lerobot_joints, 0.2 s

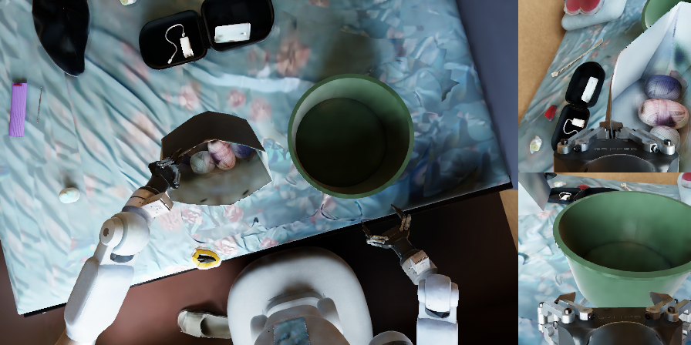R joints -114 76 72 136 19 -33 -38, 290 -335 204, 76 21 -61, 26 -97 0, 103. L joints -36 -27 60 -103 -38 35 34, 610 163 395, 59 -42 -69, -80 -28 -52, 4. Camera 445 -63 1488, 5 3 -100, -27 -96 -5
{"right_j1.pos": -113.6, "right_j2.pos": 76.1, "right_j3.pos": 71.8, "right_j4.pos": 135.6, "right_j5.pos": 18.8, "right_j6.pos": -33.2, "right_j7.pos": -37.9, "right_grip.pos": 100, "left_j1.pos": -36.3, "left_j2.pos": -27.1, "left_j3.pos": 59.7, "left_j4.pos": -102.8, "left_j5.pos": -38.1, "left_j6.pos": 35.1, "left_j7.pos": 33.6, "left_grip.pos": 4}

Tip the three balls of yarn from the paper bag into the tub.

{"right_j1.pos": -113.6, "right_j2.pos": 76.1, "right_j3.pos": 71.8, "right_j4.pos": 135.6, "right_j5.pos": 18.8, "right_j6.pos": -33.2, "right_j7.pos": -37.9, "right_grip.pos": 100, "left_j1.pos": -36.2, "left_j2.pos": -32.5, "left_j3.pos": 57.5, "left_j4.pos": -106.2, "left_j5.pos": -38.6, "left_j6.pos": 38.6, "left_j7.pos": 25.3, "left_grip.pos": 0}
